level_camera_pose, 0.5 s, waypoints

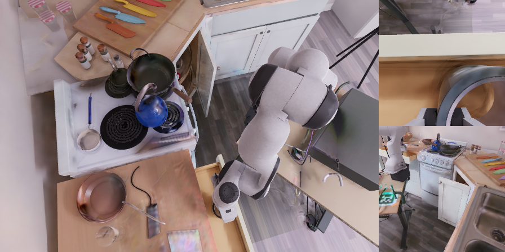R 139 1066 69, 2 100 -1, 26 -1 -96, 12. Camera 1027, 0 93 37, 100 0 0
R535766267502600499526499404012

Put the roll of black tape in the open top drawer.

R534771268500600500526500404006
